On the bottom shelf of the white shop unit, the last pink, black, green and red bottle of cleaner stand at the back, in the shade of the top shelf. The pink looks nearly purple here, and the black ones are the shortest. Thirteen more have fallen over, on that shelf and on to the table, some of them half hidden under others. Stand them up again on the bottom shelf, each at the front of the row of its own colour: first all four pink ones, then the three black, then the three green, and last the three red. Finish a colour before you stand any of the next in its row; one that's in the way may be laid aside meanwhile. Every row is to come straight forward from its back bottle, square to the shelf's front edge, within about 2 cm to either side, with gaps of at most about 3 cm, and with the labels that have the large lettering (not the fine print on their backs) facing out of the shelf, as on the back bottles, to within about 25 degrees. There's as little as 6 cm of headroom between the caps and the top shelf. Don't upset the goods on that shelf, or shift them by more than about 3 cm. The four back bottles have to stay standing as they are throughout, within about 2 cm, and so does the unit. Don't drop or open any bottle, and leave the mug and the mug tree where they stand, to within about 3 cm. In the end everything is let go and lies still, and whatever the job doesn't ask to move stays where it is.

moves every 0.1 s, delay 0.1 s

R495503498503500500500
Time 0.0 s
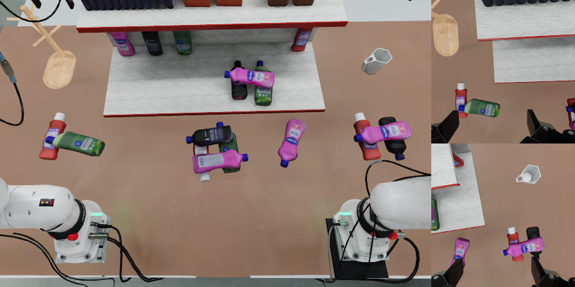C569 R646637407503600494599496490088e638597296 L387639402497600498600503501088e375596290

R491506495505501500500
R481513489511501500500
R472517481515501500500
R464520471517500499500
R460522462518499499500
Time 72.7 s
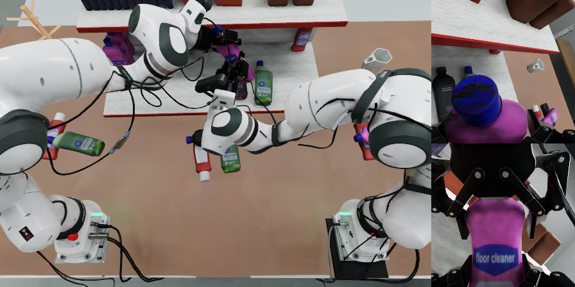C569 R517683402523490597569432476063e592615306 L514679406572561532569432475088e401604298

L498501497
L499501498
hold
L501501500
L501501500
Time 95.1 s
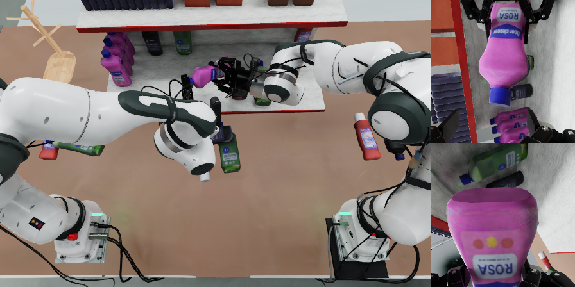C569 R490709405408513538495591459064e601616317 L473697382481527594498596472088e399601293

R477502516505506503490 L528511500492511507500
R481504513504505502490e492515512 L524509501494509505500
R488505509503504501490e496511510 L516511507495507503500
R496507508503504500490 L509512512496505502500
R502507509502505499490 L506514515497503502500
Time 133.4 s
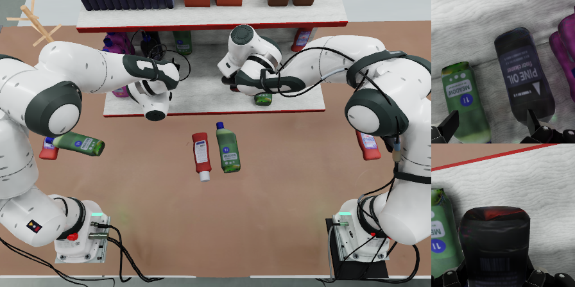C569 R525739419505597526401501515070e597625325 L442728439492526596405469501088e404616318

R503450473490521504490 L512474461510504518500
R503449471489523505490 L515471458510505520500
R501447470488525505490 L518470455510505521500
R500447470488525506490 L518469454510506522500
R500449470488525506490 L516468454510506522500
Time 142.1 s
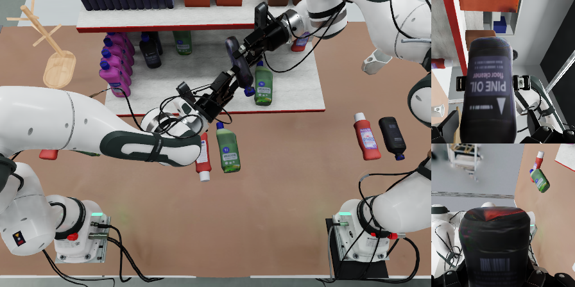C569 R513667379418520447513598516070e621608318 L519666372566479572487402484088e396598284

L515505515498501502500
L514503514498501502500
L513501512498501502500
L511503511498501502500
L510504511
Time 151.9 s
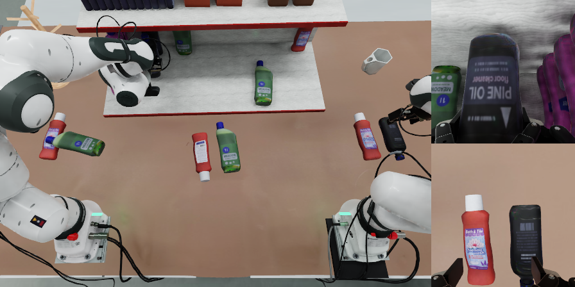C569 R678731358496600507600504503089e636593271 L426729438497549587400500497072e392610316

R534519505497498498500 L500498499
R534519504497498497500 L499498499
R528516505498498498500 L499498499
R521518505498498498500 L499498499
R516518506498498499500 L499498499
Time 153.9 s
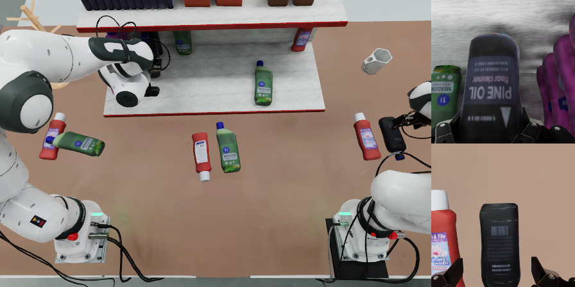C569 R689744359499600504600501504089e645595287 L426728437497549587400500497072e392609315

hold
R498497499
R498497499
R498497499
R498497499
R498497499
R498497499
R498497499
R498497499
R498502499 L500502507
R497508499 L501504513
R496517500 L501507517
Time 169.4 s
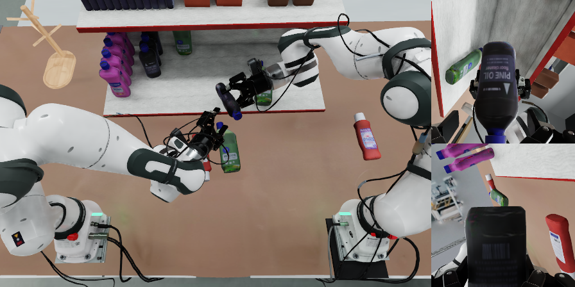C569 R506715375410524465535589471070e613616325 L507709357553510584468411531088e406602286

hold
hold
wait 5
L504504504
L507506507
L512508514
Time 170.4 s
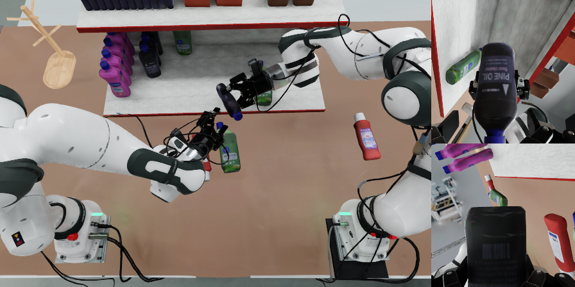C569 R507716375410524465535589471070e613616325 L507710357553510584468411531088e407603287

L517509520500501501500
L519508526
L518507529
L517506528
L516505525
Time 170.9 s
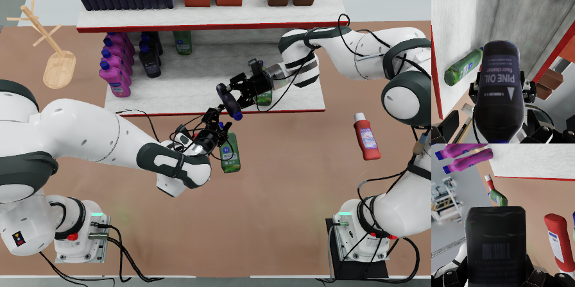C569 R507716375410524465535589471070e613616325 L512712363553510584468411531088e410605290

L515504521
L513503519501502502500
L511502517501502502500
L510502515501502502500
L507498514
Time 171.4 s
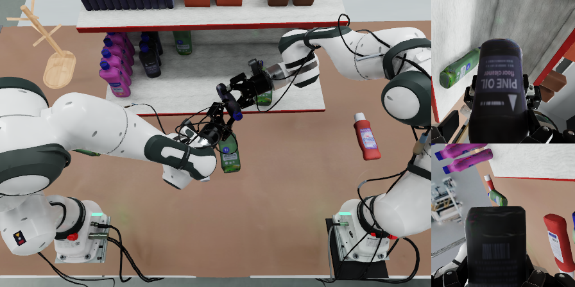C569 R507716375410525465535589471070e613616325 L515713368554510584467411531088e413607293

L505495514
L504494512
L503495509
L502496507
L502497505501502502500
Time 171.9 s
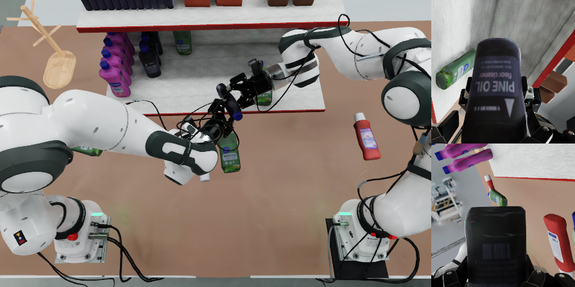C569 R507716375410525465535589471070e613616325 L516712371554510584467411532088e413608294

L502498505501502502500
L502498506501502502500
L501498506
L501498505
L501498502501500501460
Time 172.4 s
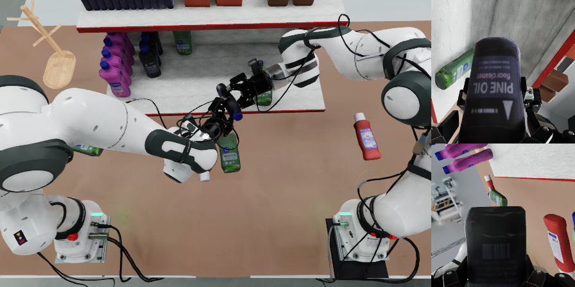C569 R507716375410525465535589471070e613616325 L517712372555510583469411532088e413608294

L501499500500500501460
L501500499500500501460
L501500499500500500460
R499499500499499500518 L500499499500500500460
R499499500499499500518 L500499499500500500460
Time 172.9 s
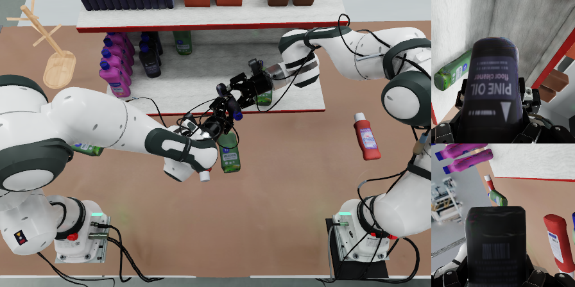C569 R507716375409525465535589471070e613616325 L517711372555511583469410532072e412608295

R499499500499499500518
R500501501500500500511
R503504505 L497495496
R505503508 L494495491
R508502512500502499500 L486494484
R511501516 L478494478500498499490
R520499519 L466497484495496498490
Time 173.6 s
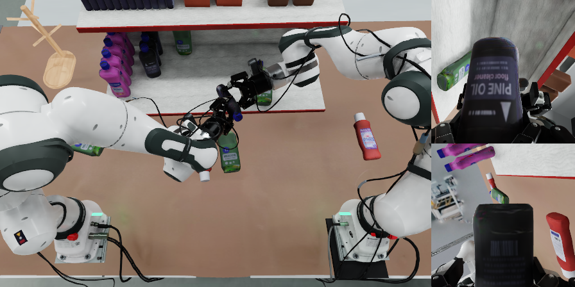C569 R507715375409524465535589471088e614616325 L516713371555512583470410533072e412607294

R527496520 L456499493491493496490
R538496518504500496500 L451499505489490493490
R546499513507497492500 L450493518488487490490
R550499505512494488500 L450491526488485488490
R551497499515492485500 L451490528488484487490
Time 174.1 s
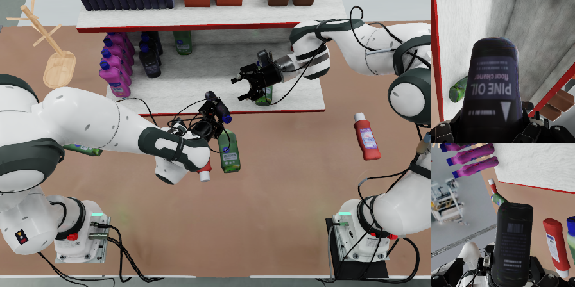C569 R518711383410528466537590477088e617613323 L503719373548522585464416541072e409606294

R551496493517490484500 L451490527488484485490
R552496491519489483500 L452491524488483484490
R552497490520489483500 L451491523489483483490
R553498491521489483500 L451491522489482483490
R553499492521488484500 L451491521490481482490
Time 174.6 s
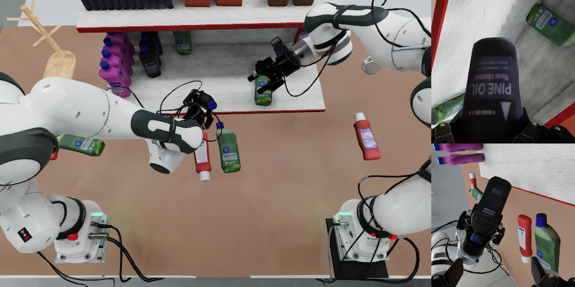C569 R535706382422551463554584503088e622606313 L489722384535530589444430545072e405604296

R553499493521487484500 L451490521490481482490
R552499494521486485500 L451490521490481482490
R552499495521485485500 L451489520490481481490
R551499496521485485500 L450489520490481481490
R551498496521485485500 L450488519491481481490
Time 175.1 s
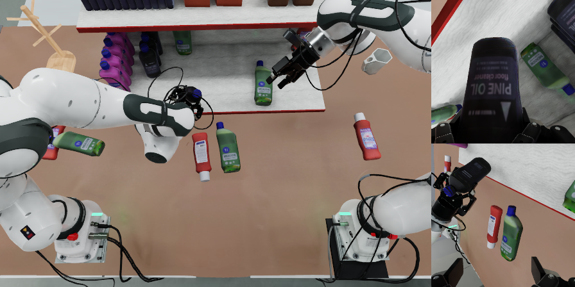C569 R551702381438570465563571530088e626600303 L475725392523537590425447540072e402604298

R551497497520485485500 L450488518492481482490
R551496497520484485500 L450488517492481482490
R551495498519484486500 L450489516492481482490
R551495499519484486500 L450489516492481482490
R552495500518484485500 L450488516493481483490
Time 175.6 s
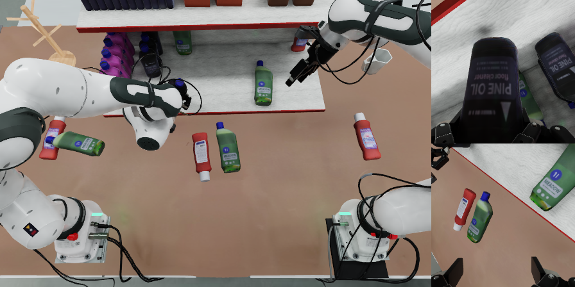C569 R568697380458587473566550556088e630596292 L459727400511546588410467529072e397603300

R552494500518484485500 L450488516493482483490
R552493501517484485500 L451487515494483484490
R552493501517484485500 L452487515494483484490
R552492501516484485500 L453486516495483485490
R552492502516484485500 L454486516495484485490
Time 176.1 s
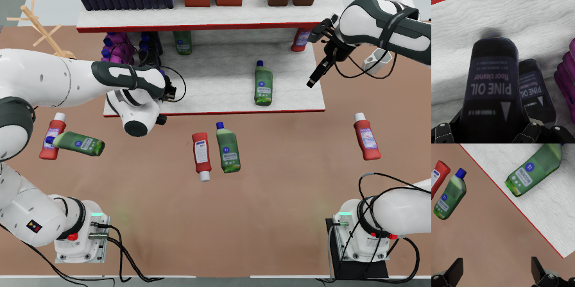C569 R586693380479597485560525576088e634594281 L442729407503554584402484513072e392602301

R537496501511489489500 L468485512497488488490
R534496501510490490500 L474486514498490490490
R531498502509490490500 L479486515499491491490
R532498504510490489500 L482487516499491491490
R524500503508492492500 L486488513500493492490
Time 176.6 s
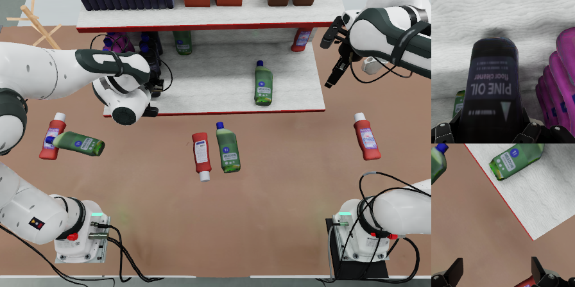C569 R600689380495600495552506585088e637593272 L429729412498559580400494502072e388601302

R515501503506494495500 L491490515500494494490
R509502502504495497500 L496493515501496495490
R507503504503496497500 L500495516501496495490
R506504504503496497500 L501497516501497496490
R506504505503497498500 L501499516501497496490
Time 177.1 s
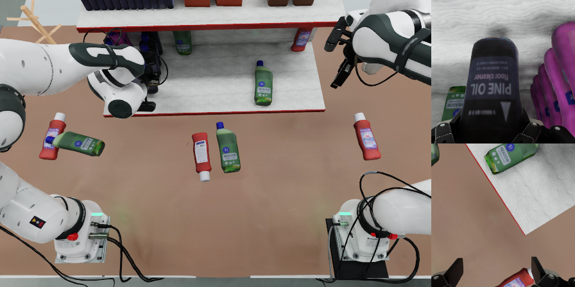C569 R603688379498600498550502587088e637593269 L426727416497560580400497499072e387602303

R504504504502498498500 L500499516501497497490
R503502502 L500499516501497497490
R502501501 L500498516501497497490
L500497513501498497490
L500496510501498497490
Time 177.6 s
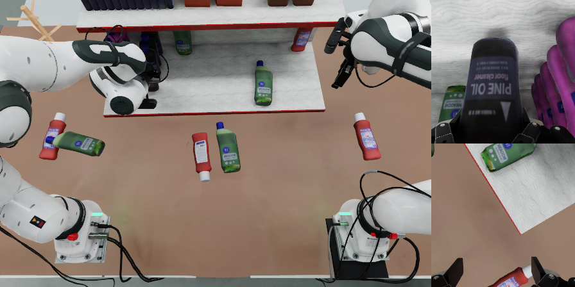C569 R604689380500600500548499588088e637593269 L426729419497560580400497498072e388603306

L500495508501498497490
L500495506501498497490
L500494506501498497490
L500494506502498497490
L499495505501498497490
L499497503
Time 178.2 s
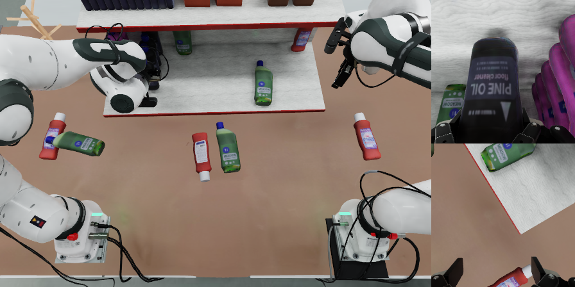C569 R604689380500600501548499588088e637593269 L427728421497560580400499497072e389603307

L500498501
hold
hold
hold
L501502505500499500490
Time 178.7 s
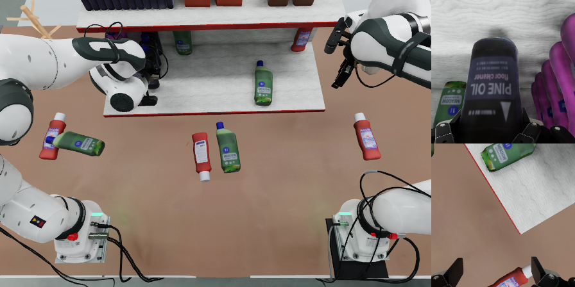C569 R604689380500600501548499588088e637593269 L426728422497560580400500496072e389604307

L501504512500497500490
L502507515500496500490
L503510516500494501490
L502513514500494501490
L501513513500495502490
L500511511500496503490
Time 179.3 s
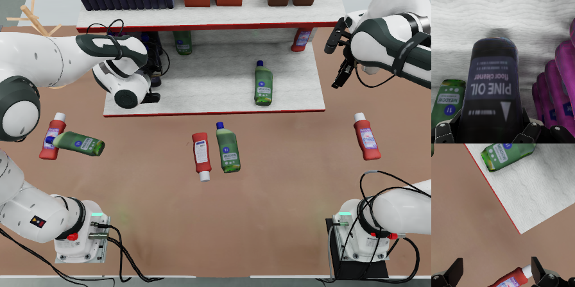C569 R604689380500600501548499588088e637593269 L427730426495560580400502492072e390606310

L499510509500497503490
L497508507501498503490
L495507504501498503490
L496505504501498503490
L498504505501499503490
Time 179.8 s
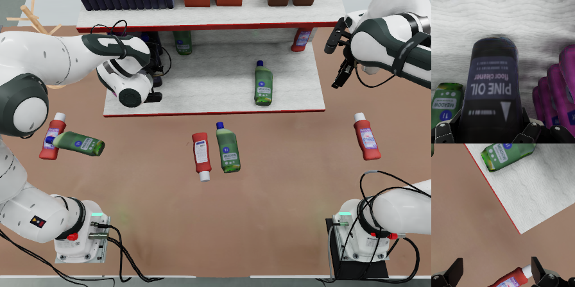C569 R604689380500600501548499588088e637593269 L427733428494560579400502491072e392608313

L497502502501499503490
L495502499501499503490
L494502498501499503490
L494501498501499503490
L494501498501499503517
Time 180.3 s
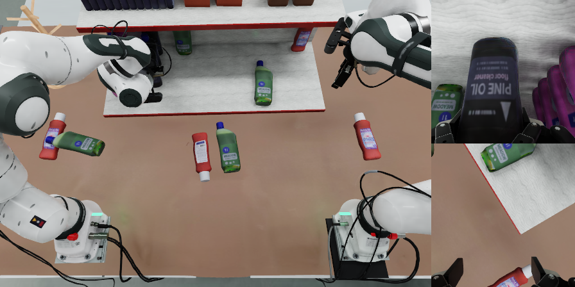C569 R604689380500600501548499588088e637593269 L427733428493561579400502491072e392608313

L494501498501499503517
L494500498501499503517
L495501497501499503511
L494503491
L494505486498501502500
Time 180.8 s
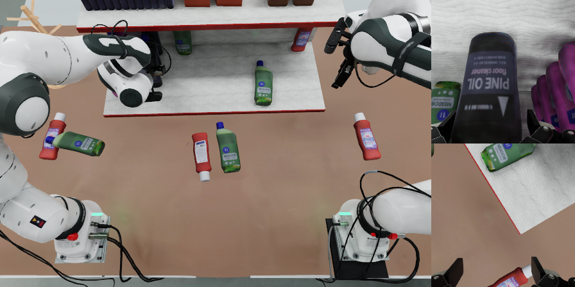C569 R604689380500600501548499588088e637593269 L427733429492559580401501490088e392608313

L494505481497502502500
L494504478496502502500
L498496473496502501500
L502488468497502501500
L500490460493499498500
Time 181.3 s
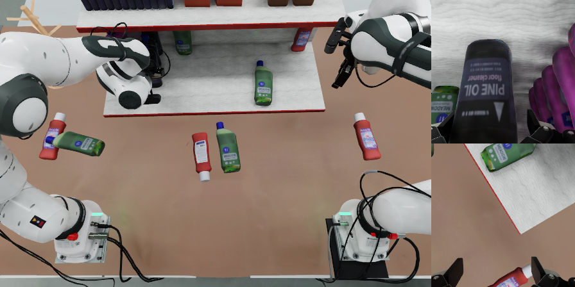C569 R604689380500600501548499588088e637593269 L426733426492560579400499491088e391607312

L496494454488496496500
L492505453483492494500
L489513455479489493500
L484520458478487491500
L481525460478486490500
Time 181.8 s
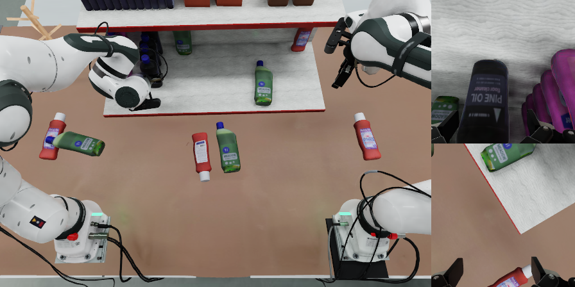C569 R604689380500600501548499588088e637593269 L425734412489574566402503480088e388603306

L478526460479485490500
L477526459479484489500
L476524458481483489500
L476522458482483488500
L475520457483482488500
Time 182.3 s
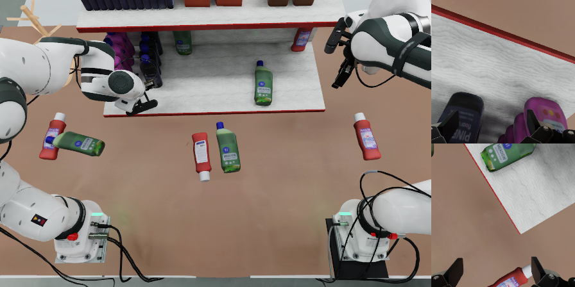C569 R604689380500600501548499588088e637593269 L416744401487590543410507458088e385602306

L475518456484482488500
L473515457485482489500
L472513457486482489500
L471510459487482489500
L469509459489482489500
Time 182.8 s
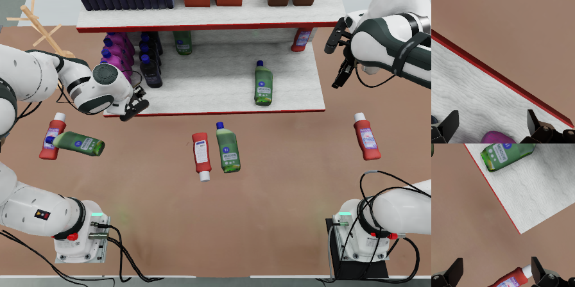C569 R604689380500600501548499588088e637593269 L407751389491597523422507438088e381601305

L468506460490483489500
L467504461490483490500
L465501463491484490500
L464498464491484491500
L462496464491485491500
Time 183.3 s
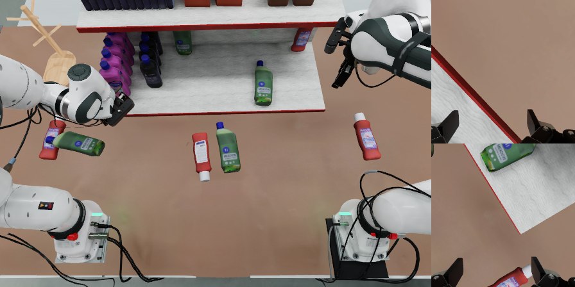C569 R604689380500600501548499588088e637593269 L395755377501600507439506421088e376599301

L462493464491485492500
L463490466492486492500
L463487467492487492500
L463485469492488492500
L462483470493488491500
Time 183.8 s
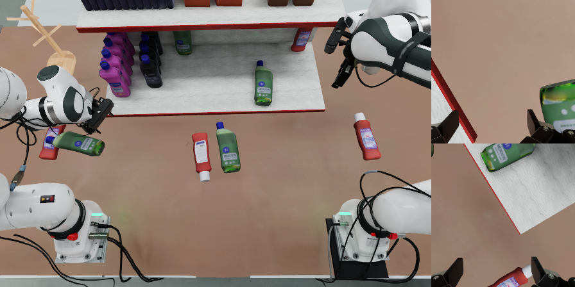C569 R604689381500600501548499588088e637593269 L380754367511599497455502411088e373597295

L462481472493489491500
L462480473494489491500
L464477475494490491500
L465476477494490491500
L466473481495491491500
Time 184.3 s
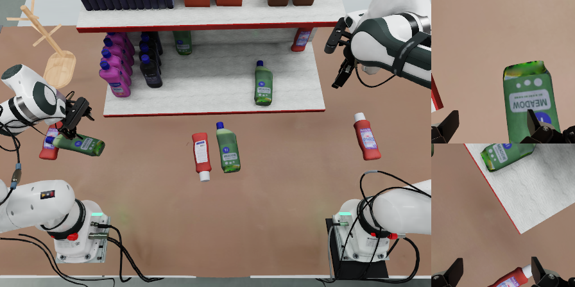C569 R604689380500600500548499588088e637593269 L363748356522597488469496405088e370595287

L466472484495492491500
L468474487496493493500
L471477489496495494500
L475482491496497495500
L482486493497498496500
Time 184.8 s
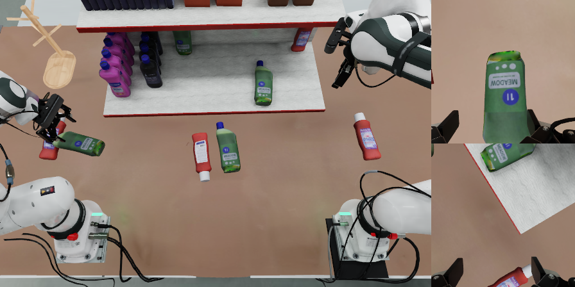C569 R604689380500600500548499588088e637593269 L353740352532594486477494403088e368594281

L490495495498499498500
L496502495
L500507495
L501510494
L502512494
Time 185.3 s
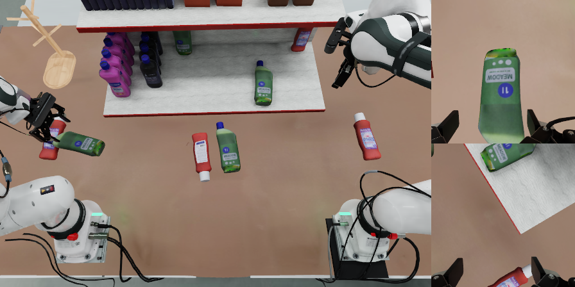C569 R604689380500600500548499588088e637593269 L350739351534593486479493403088e367594281

L502515495
L502516496
L501515498
L501513500
L501511501
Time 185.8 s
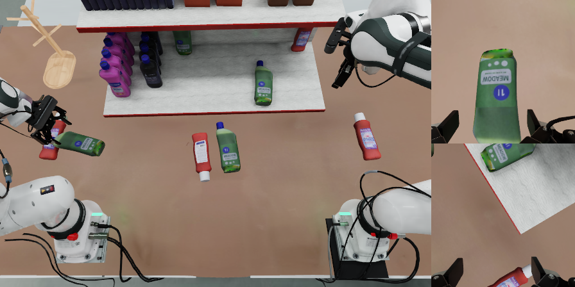C569 R604689380500600500548499588088e637593269 L350741349534593484478492403088e367594282

L501509502
L501508502
L501508502
L502508501
L502506501
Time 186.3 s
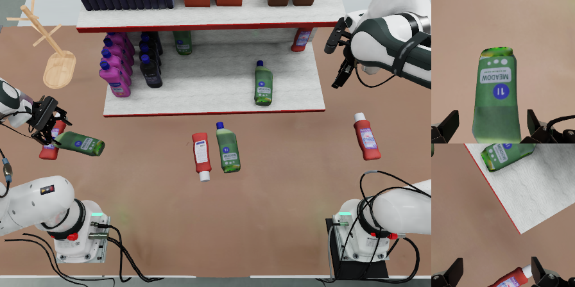C569 R604689380500600500548499588088e637593269 L350742349534593484478492403088e366594283

L503503501
L502501502
L501499502
L500498501
L500498501
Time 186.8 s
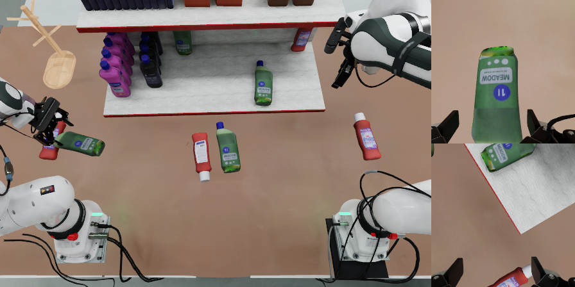C569 R604689380500600500548499588088e637593269 L351744349534593484478492403088e366595284

L500498501
L500498501
L500498501
L500498501
L500498501
L500498501
L502503501
L504507502
L507516500
L509524497
L510531493
L510534491
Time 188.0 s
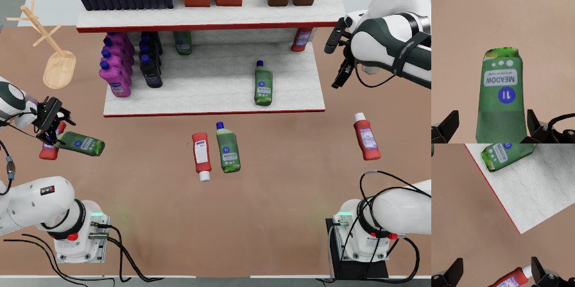C569 R604689380500600500548499588088e637593269 L353747350534593486479494403088e365595287

L509532491
L508529491
L505521493
L504518493
L504515494
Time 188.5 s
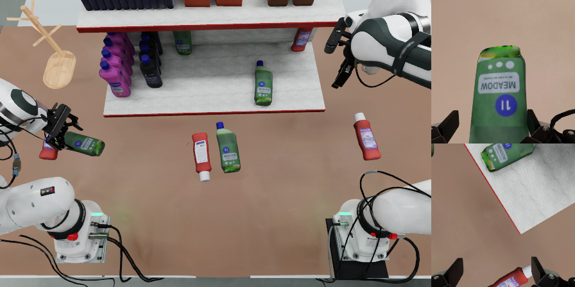C569 R604689380500600500548499588088e637593269 L356755349534593485478493403088e364597293

L504514494
L504514495
L505515495
L504515494
L503514493
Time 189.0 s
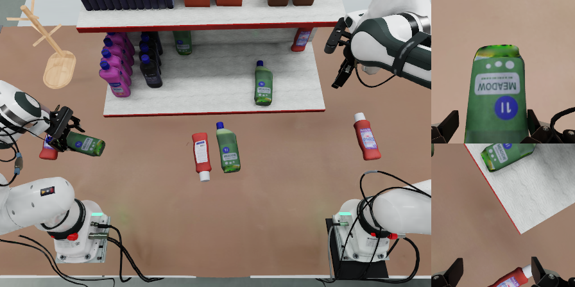C569 R604689380500600500548499588088e637593269 L356757348535593485479493403088e363598295

L502512493
L502509494
L502507494
L502506494
L501506495
